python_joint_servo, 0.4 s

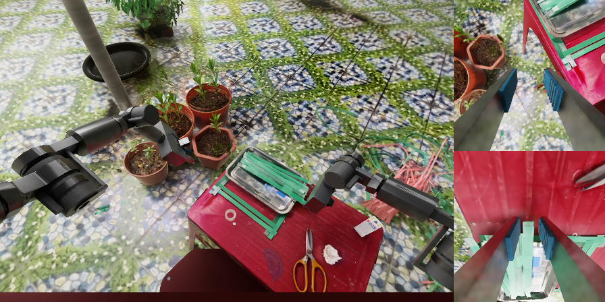R joints 137 -72 21 63 54 -73 -12, 379 -309 47, 3 7 -100, -80 60 2, 25. L joints -142 -101 133 -16 -54 48 55, 543 145 120, 19 -42 -89, -91 -41 0, 35. Torso joints 16. Base. Camera 60 -1 815, 59 0 -81, 0 -100 0
right.servo_j([2.398, -1.250, 0.367, 1.101, 0.938, -1.269, -0.203])
right.gripper.move(0.025)
left.servo_j([-2.473, -1.766, 2.316, -0.283, -0.938, 0.836, 0.965])
left.gripper.move(0.035)
torso.move(0.016)
base.move(0.000, 0.000, 0.000)

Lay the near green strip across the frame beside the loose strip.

right.servo_j([2.401, -1.258, 0.366, 1.063, 0.956, -1.250, -0.229])
right.gripper.move(0.023)
